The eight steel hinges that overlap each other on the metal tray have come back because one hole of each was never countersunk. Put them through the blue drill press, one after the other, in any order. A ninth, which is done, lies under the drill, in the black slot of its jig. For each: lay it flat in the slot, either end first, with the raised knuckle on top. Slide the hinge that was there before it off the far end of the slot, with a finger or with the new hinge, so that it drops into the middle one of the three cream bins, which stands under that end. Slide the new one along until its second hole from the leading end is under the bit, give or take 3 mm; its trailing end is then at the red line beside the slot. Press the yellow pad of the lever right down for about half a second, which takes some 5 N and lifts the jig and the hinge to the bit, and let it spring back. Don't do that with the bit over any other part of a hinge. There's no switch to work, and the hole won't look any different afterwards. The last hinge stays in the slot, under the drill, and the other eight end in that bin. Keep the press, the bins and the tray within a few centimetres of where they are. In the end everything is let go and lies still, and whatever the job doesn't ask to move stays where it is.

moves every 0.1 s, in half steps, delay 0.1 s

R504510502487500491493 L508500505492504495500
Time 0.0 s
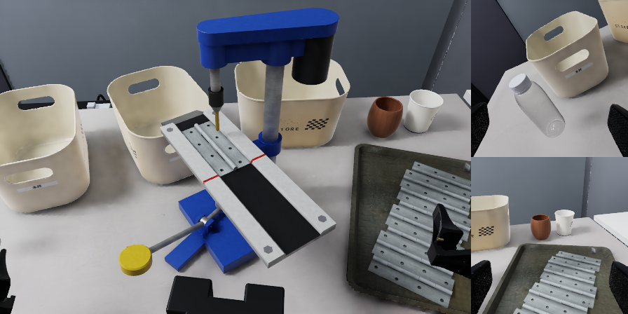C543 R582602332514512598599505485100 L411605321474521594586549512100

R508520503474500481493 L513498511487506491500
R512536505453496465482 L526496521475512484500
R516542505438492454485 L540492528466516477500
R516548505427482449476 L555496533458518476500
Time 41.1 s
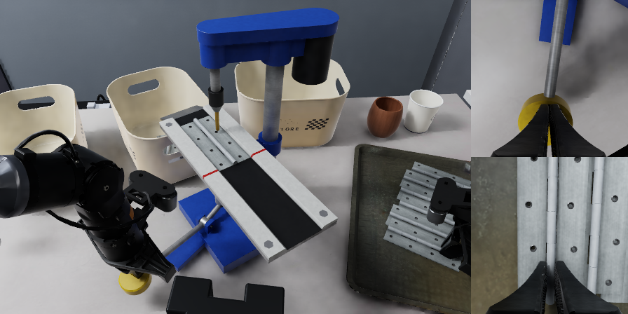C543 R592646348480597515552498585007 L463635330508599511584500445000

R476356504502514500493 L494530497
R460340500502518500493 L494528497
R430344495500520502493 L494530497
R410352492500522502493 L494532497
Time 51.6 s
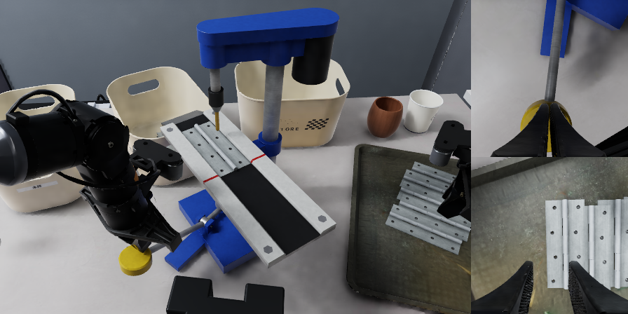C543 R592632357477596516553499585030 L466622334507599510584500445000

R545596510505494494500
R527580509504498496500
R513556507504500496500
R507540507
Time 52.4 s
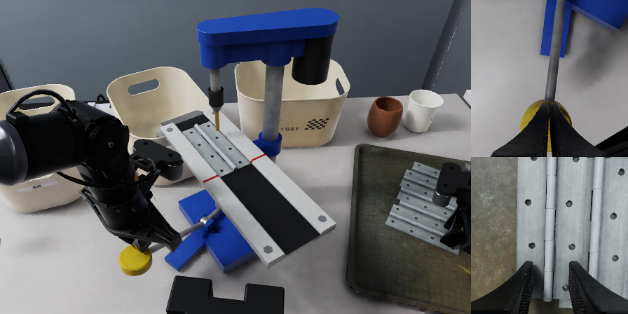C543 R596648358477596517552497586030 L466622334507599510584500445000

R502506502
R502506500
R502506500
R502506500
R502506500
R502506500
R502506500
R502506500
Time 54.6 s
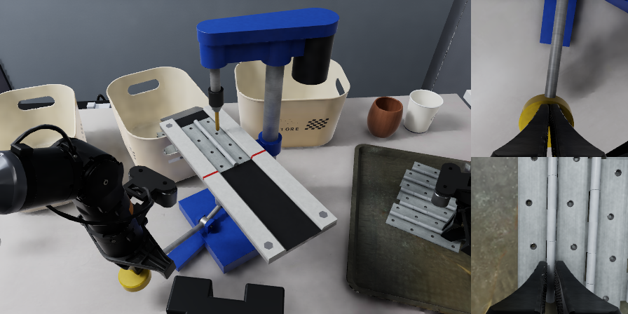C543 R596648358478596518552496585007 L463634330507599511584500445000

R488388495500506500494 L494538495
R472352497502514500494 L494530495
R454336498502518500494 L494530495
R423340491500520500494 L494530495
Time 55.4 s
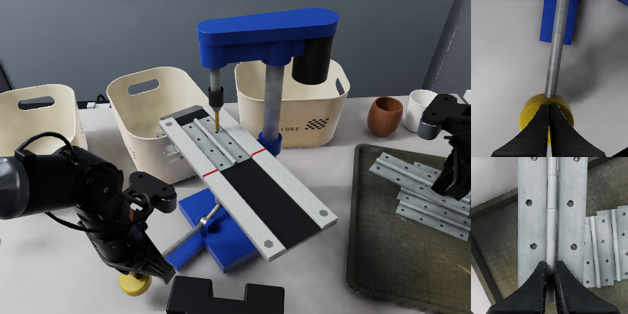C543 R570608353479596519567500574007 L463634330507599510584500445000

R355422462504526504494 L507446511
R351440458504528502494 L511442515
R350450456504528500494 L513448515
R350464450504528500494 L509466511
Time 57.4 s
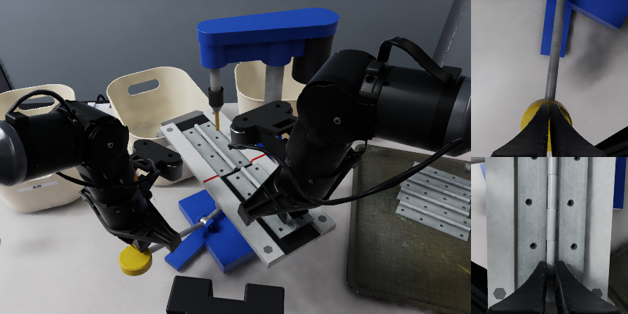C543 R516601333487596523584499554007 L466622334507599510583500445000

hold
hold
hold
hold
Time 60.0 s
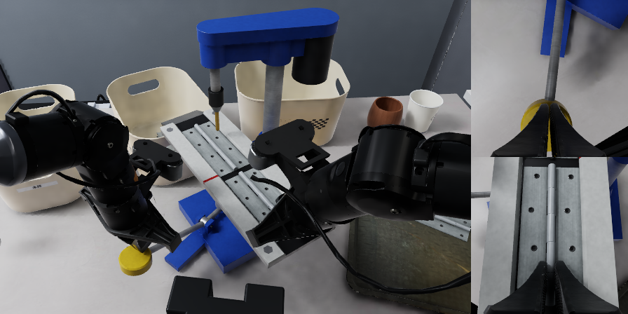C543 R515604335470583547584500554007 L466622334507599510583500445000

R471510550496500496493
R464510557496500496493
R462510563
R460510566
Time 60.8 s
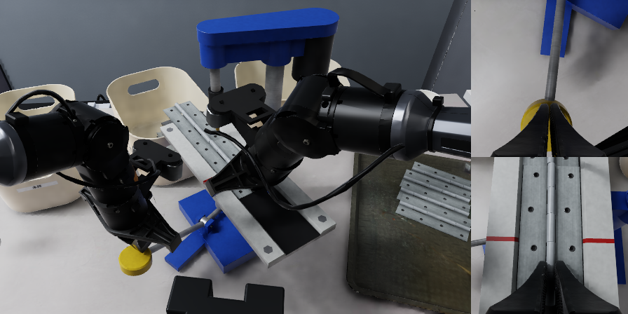C543 R502604355471584546584499554007 L466622334507599510583500445000

R469508551
R478506538
R485504527
R495506514
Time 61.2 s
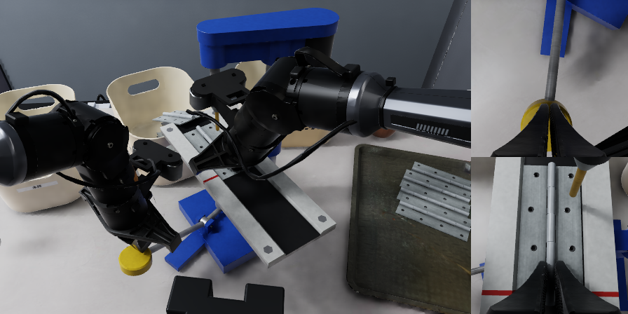C543 R497604362471584546584499554007 L466622334507599510583500445000

R499508506
R504510502494502497493
R504512500494502497493
R504512500
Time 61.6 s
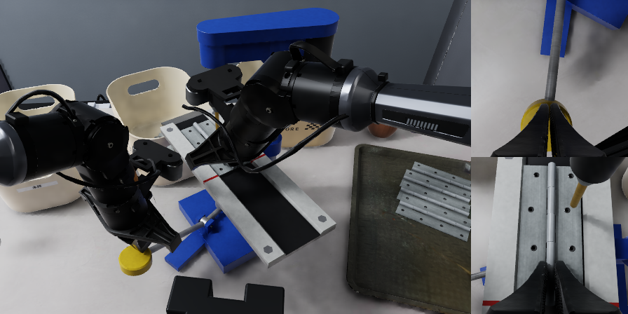C543 R496603363471584546584499554007 L466622334507599510583500445000

R504510500
R504510500
R502506500
R502506498
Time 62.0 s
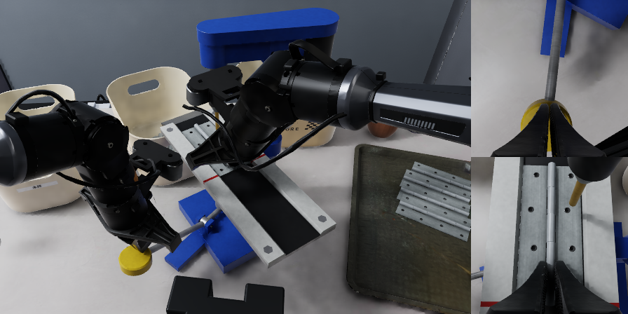C543 R496604363472585545584499554007 L466622334507599510583500445000

R502506498
R502506498
R502504498
R502504498
R502504498
R502504498
R502504498
R502504498
R502504498
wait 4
R502498500500500500524
R502494500500500500525
R507488491500500500517
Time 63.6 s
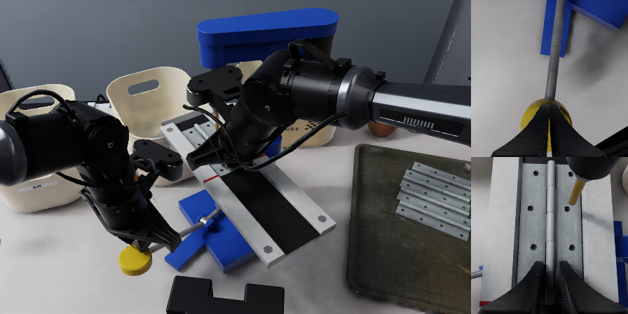C543 R497604363472585545584499554029 L466622334507599510583500445000

R510480481
R534470455
R555460433
R589458430502492500500
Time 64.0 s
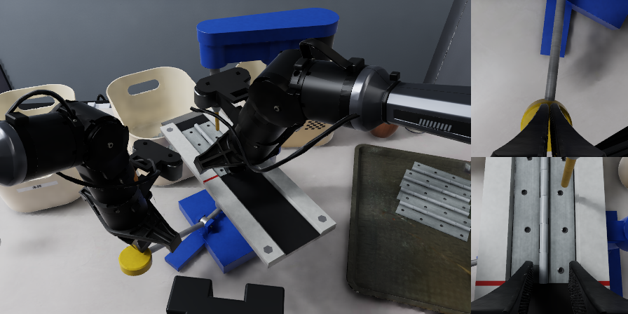C543 R503602358474586543585499553030 L466622334507599510583500445000

R616464439500486498500
R636478465499480494500
R646488482497478494500
R647500500499476494500
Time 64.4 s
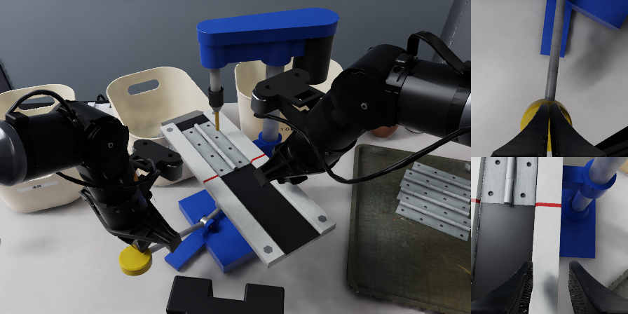C543 R525599350474589539581498558030 L466622334507599510583500445000

R644508512499474494500
R641516521499474494500
R640522525499474492500
R638532529501474492500
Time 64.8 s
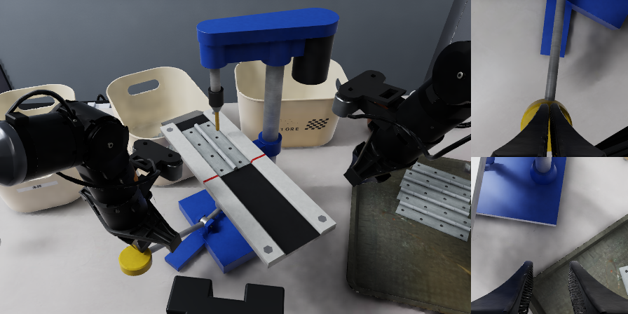C543 R551602353473591532574498567030 L466622334507599510583500445000

R637542533499474490500
R635554535497476490500
R633560535497476490500
R629566538499476490500
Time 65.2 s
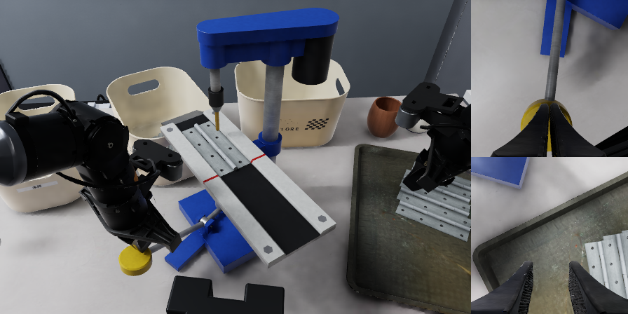C543 R577613358474594523564499577030 L466622334507599510583500445000

R627572540501476490500
R619586539503478488500
R615596539503478486500
R593600533505484488500
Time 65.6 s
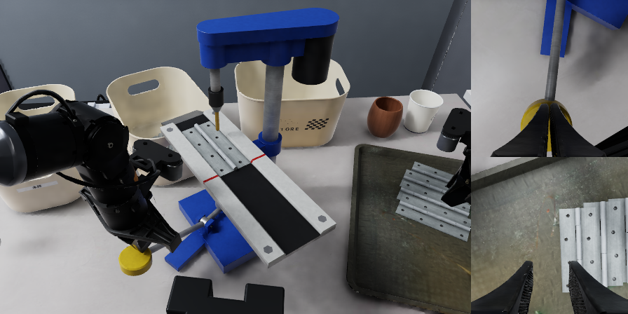C543 R593627361474595516556501583030 L466622334507599510583500445000

R576598529507490491500
R550584523507496493500
R531570517507498495500
R515550511507500495500
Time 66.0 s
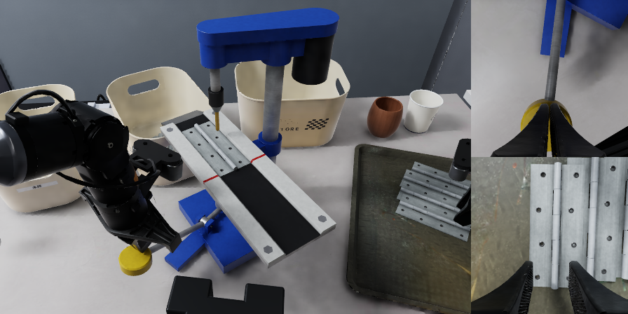C543 R602643364475596516552499585030 L466622334507599510583500445000

R507538507504500496500
R507524507504500496500
R505516507
R505510507
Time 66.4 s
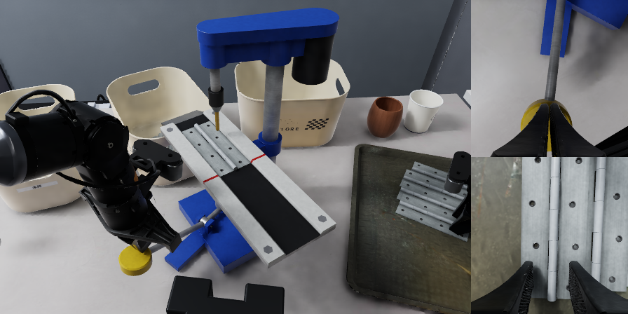C543 R603648364475595517552498585030 L466622334507599510583500445000

R506506505
R506506505
R504506502
R504506502
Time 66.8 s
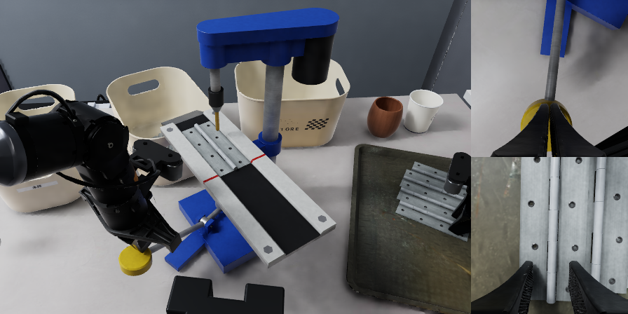C543 R603648364475595517552498586030 L466622334507599510583500445000

R504506502
R504506502
R504506502
R504504500
R504504500
R504504500
R504504500
R504504500
R504504500
R504504500
R502504500
R502504500
R504504500500500498491 L496510498
R504502500500500498491 L493520493
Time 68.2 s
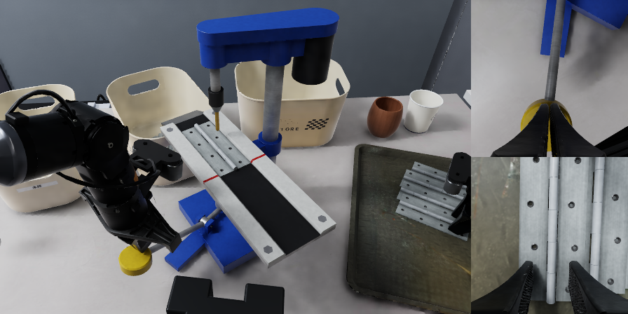C543 R603648365476595519552496585026 L466622334507599510583500445000

R502502500500500498485 L487540485
R498502496498500500488 L484554482
R496500496498498502483 L485560487
R497500494498498502488 L485568487
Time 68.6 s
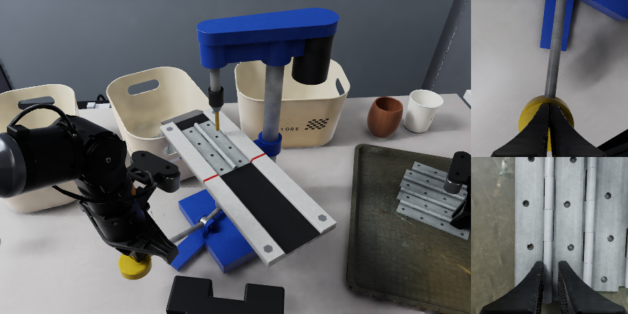C543 R603648365477595520552495585007 L464628332507599510584500445000

R496484496498496502493 L487568489
R498468496498496502493 L489566491
R492430495498500502493 L493552493
R488392495500502502493 L494538495
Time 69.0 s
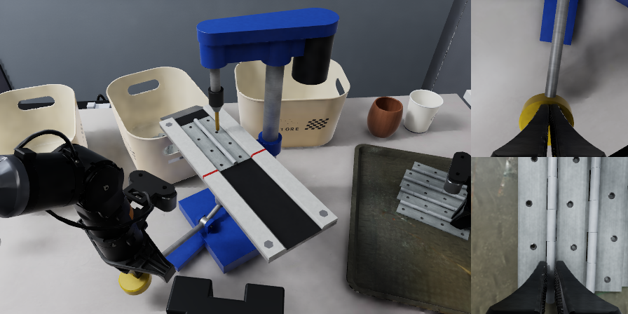C543 R603647364476596517552498585007 L463635330507599511584500445000

R472352499502510500493 L494530495
R454334498504516500493 L494528497
R425338489502518500493 L494530495
R405348481502520502493 L494532495
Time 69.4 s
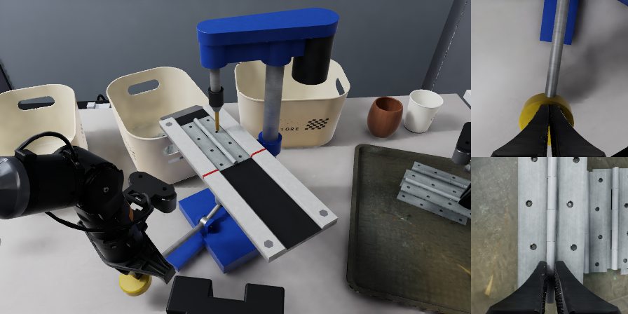C543 R597625362477596518558498581007 L463635330507599511584500445000

R386368473502520502493 L496512500
R376382468504520502493 L498492502
R365402463506520503493 L503468506
R359418459506522505493 L507446511
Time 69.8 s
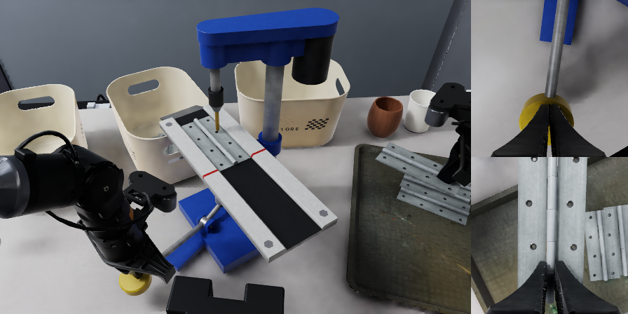C543 R577607358479596520566499575007 L463633330507599510584500445000

R354436450502522504493 L511442515
R355448444500524502493 L512448517
R355460440500524500493 L509466513
R357468438502526500493 L503482506
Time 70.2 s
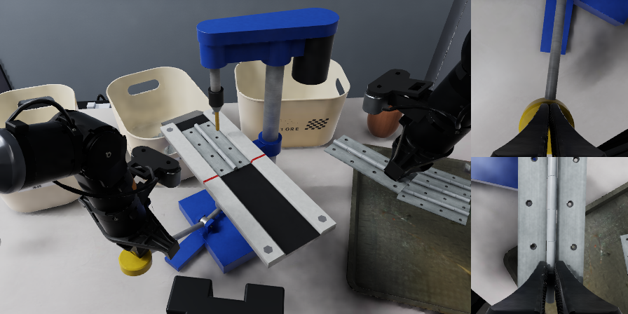C543 R551601350481596520574501567007 L466623334507599510584500445000

R359476438504526502493 L502492502
R359478438508526505493
R372480448509522507493
R386482457509518509493
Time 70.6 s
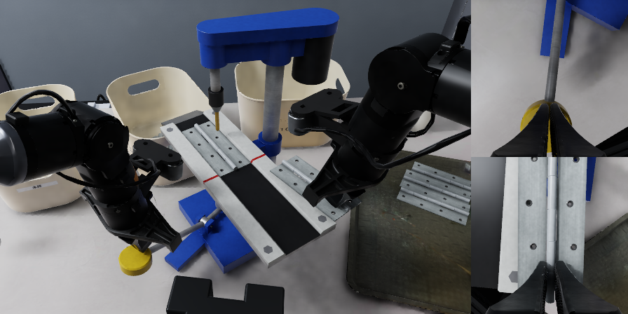C543 R529602337486597520581500558007 L466622334507599510583500445000

R414484470509512507493
R436484478507506507493
R463482490507504507493
R478480500507502507493
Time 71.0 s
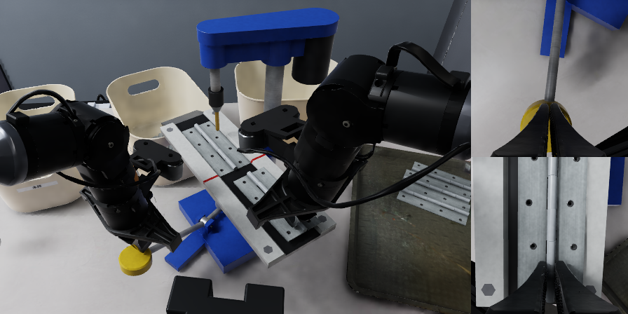C543 R518603332487597522584499554007 L466622334507599510583500445000

R488478503505500507493
R489478505505500507493
R491476507505500507493
R491476507505500507493
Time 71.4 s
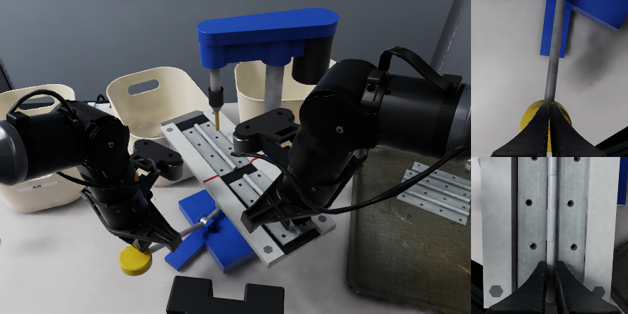C543 R517603332487597522584499554007 L466622334507599510583500445000

R491480505506500505493
R496486504
R500490502
R500494500
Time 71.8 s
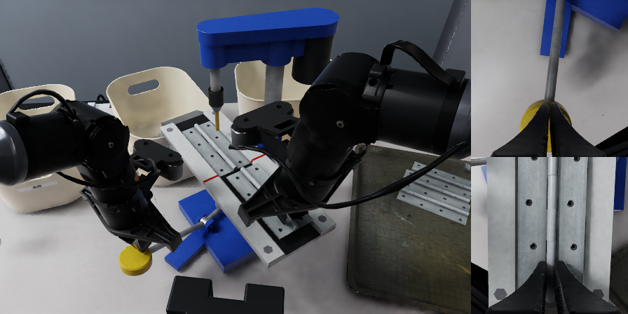C543 R516601333485596524584499554007 L466622334507599510584500445000

R500494500
R500496498
hold
hold
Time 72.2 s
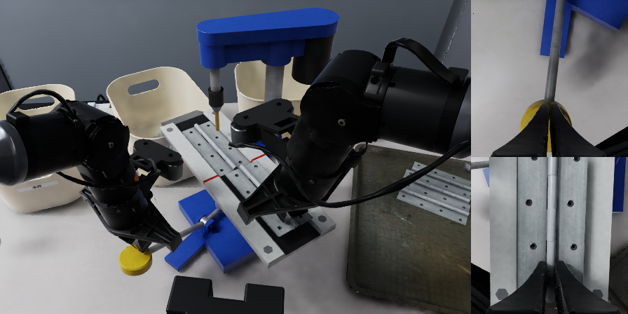C543 R516600333485596525584499554007 L466622334507599510584500445000

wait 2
R502514500
R502526500
R500534500500500502493
R498538500
R498530500502498504493
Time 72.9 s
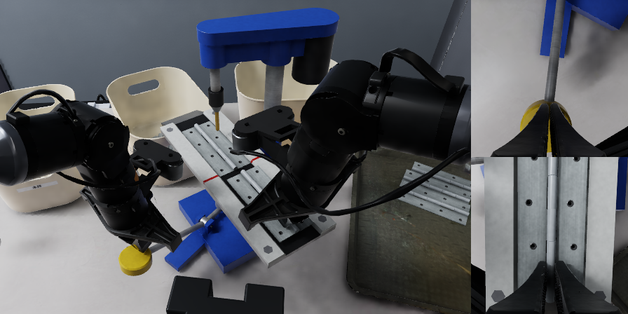C543 R517604332485596525584499554007 L466622334507599510584500445000

R498520500505500507493
R498516500513500509514
R500518502519500512500
R500516502523500514496
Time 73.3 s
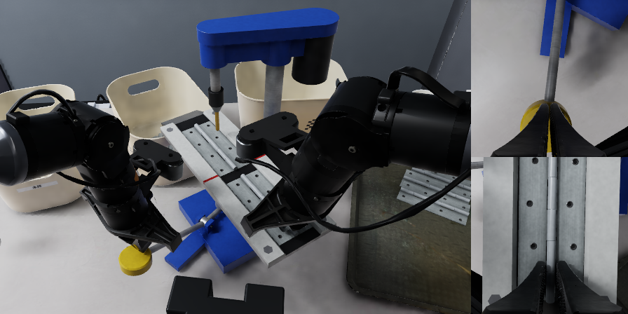C543 R516605332479593531584501554019 L466622334507599510584500445000

R504514500525500514490
R504516500523502512500
R504516498519500510500
R504514498512500505500
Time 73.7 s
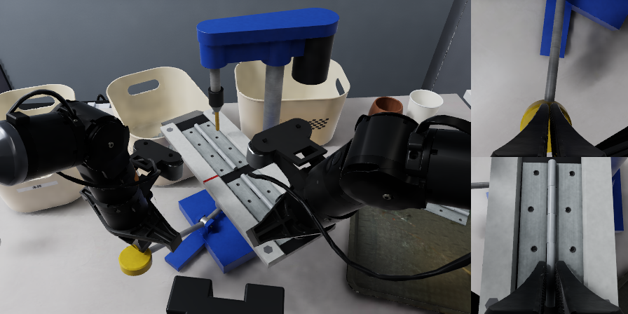C543 R516604333471585545584500554008 L466622334507599510584500445000

R504514498
R504512498500500498491
R504512498498500498491
R502512502496500498493
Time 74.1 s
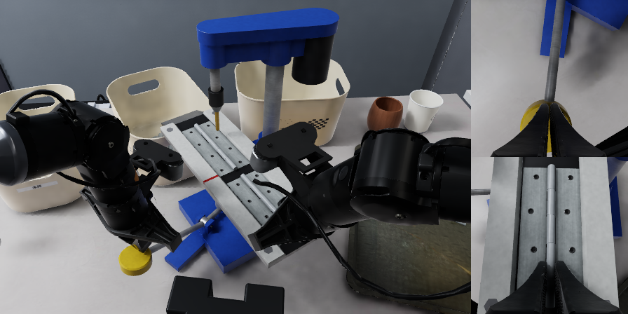C543 R516604333470583547584500554007 L466622334507599510584500445000

R497512508496500496493
R490510519496500496493
R483510531
R474510542
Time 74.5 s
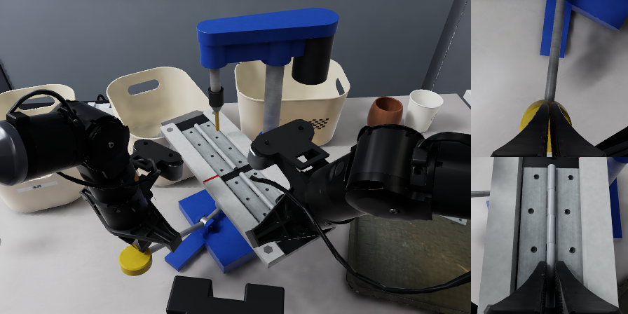C543 R515604335471584547584499554007 L466622334507599510584500445000

R469510551
R462510559
R460510564
R457508568
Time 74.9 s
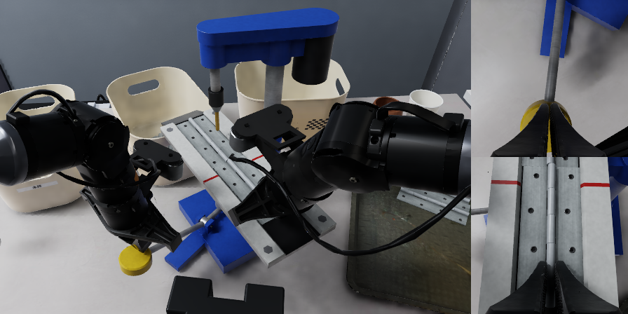C543 R509604344472584546584499554007 L466622334507599510584500445000

R455510570
R455508568
R457508568
R460508561
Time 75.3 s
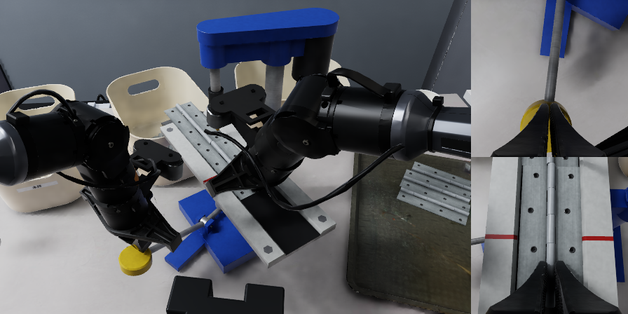C543 R502604355472584546584498554007 L466622334507599510584500445000

R465506553
R474506540
R483504531
R490506517
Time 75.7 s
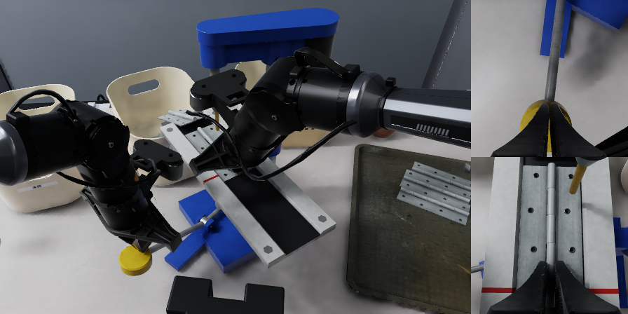C543 R497604362472584546584498554007 L466622334507599510584500445000

R495506510
R498506504
R500508504
R500508504
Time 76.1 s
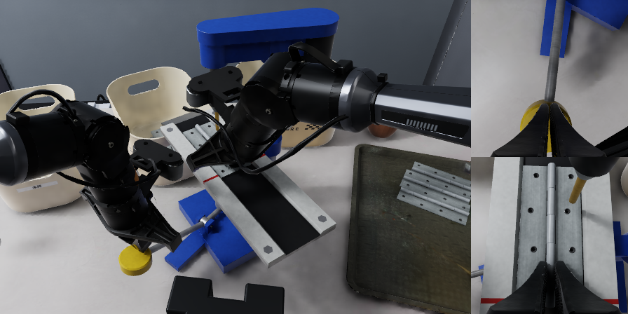C543 R497604363472585546584498554007 L466622334507599510584500445000

R500508504
R498506502
R498504502
R500504500
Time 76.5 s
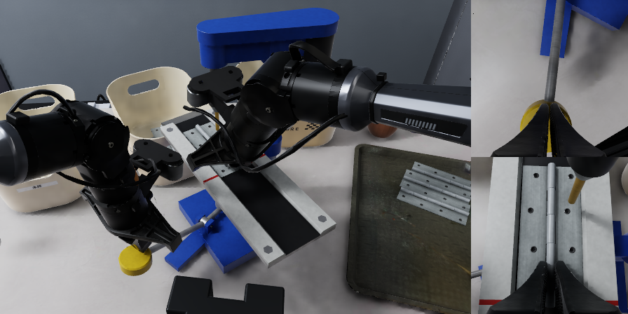C543 R497604363472585545584499554007 L466622334507599510584500445000

R500504500
R500504500
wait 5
R500502500
R498502502
hold
hold
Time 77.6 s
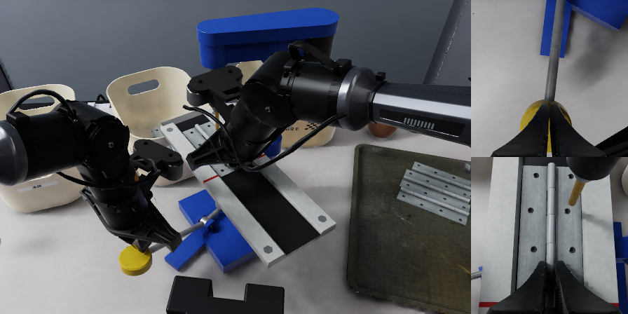C543 R496604364472585545584499554007 L466622334507599510584500445000

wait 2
R500498500498500500525
R500494500498500500525
R509488489498500498516
R518482478
R545472452
